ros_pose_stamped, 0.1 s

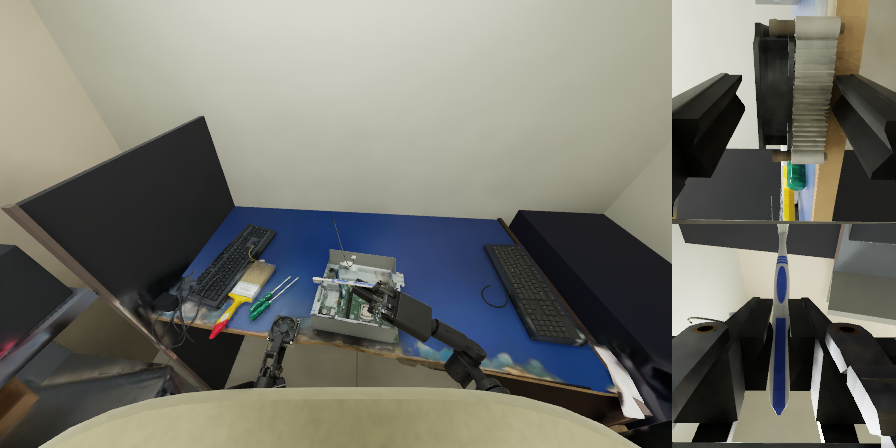R 479 -61 259, 32 88 35, -94 34 0, 9. L 437 175 26, 98 -18 -1, -1 0 -100, 52. Base. Camera 115 0 771, 78 0 -63, 0 -100 0
right_pose: {position: {x: 0.4785, y: -0.0614, z: 0.2586}, orientation: {x: -0.328, y: 0.465, z: 0.472, w: 0.673}}
right_gripper: {position: 0.0086}
left_pose: {position: {x: 0.4369, y: 0.1754, z: 0.0258}, orientation: {x: -0.455, y: 0.544, z: -0.542, w: 0.450}}
left_gripper: {position: 0.0517}
base: {forward: 0.0000, left: 0.0000, turn_left: 0.000}

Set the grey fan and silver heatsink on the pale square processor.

right_pose: {position: {x: 0.4785, y: -0.0614, z: 0.2586}, orientation: {x: -0.328, y: 0.464, z: 0.472, w: 0.674}}
right_gripper: {position: 0.0000}
left_pose: {position: {x: 0.4394, y: 0.1746, z: 0.0241}, orientation: {x: -0.456, y: 0.545, z: -0.541, w: 0.450}}
left_gripper: {position: 0.0315}
